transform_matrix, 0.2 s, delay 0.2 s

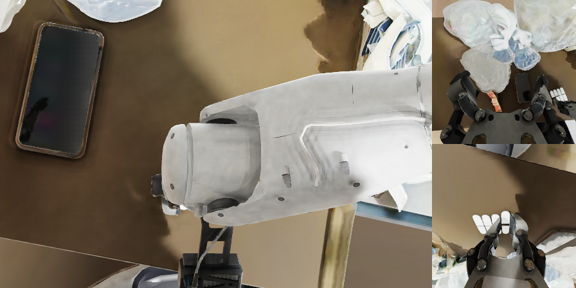R 256 91 15, 0 0 -100, 1 100 0, 16. L 455 342 250, 77 -22 -59, -27 -96 1, 120. Camera 157 214 880, 18 -18 -97, -3 -98 18
right matrix: -1.000 0.009 0.001 0.256 0.009 1.000 0.000 0.091 -0.001 0.000 -1.000 0.015; gripper: 0.016
left matrix: 0.572 -0.269 0.775 0.455 -0.150 -0.963 -0.223 0.342 0.806 0.011 -0.592 0.250; gripper: 0.120

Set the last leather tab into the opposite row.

right matrix: -1.000 -0.016 0.002 0.266 -0.016 1.000 0.001 0.090 -0.002 0.001 -1.000 0.015; gripper: 0.013
